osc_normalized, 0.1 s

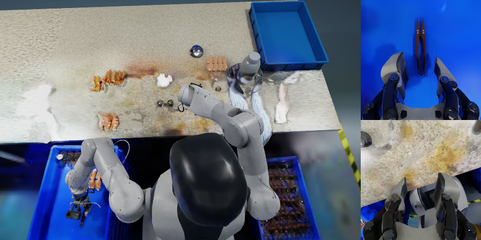R 495 -29 151, 24 -10 -97, -38 -93 0, 46. L -17 615 -90, -67 10 -74, 16 99 0, 45. Camera -42 47 1202, 41 0 -91, -4 -100 -1

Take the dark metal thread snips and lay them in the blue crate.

[0.000, 0.000, 0.000, 0.000, 0.000, 0.000, 0.27, 0.000, 0.000, 0.000, 0.000, 0.000, 0.000, 0.28]
